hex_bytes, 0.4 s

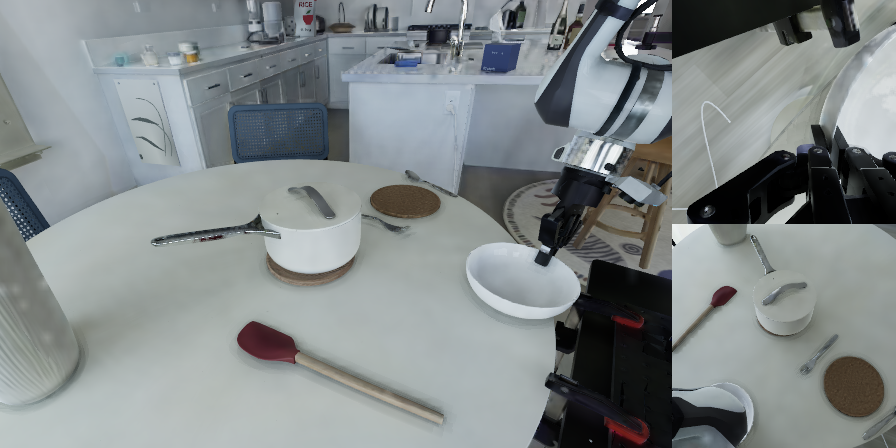R 379 399 528, -29 94 -21, -76 -35 -54, 8. Camera 445, -1 51 86, 100 2 0

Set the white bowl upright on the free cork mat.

7DF8676E7800800800FF2
